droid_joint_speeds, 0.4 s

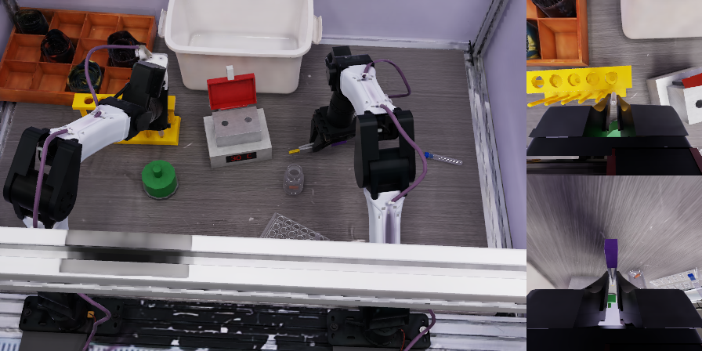R joints 10 130 106 -69 -4 81, 410 -182 46, -4 7 -100, -95 -32 1, 12. L joints -20 104 68 -11 -12 -13, 439 179 86, 69 -2 -72, -3 -100 0, 10. Camera -391 -88 1284, 50 2 -87, 5 -100 0

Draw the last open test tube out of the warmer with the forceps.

[0.00, 0.01, 0.00, 0.00, 0.00, 0.01, 1.00, 0.00, 0.01, -0.01, 0.02, 0.00, 0.00, 1.00]
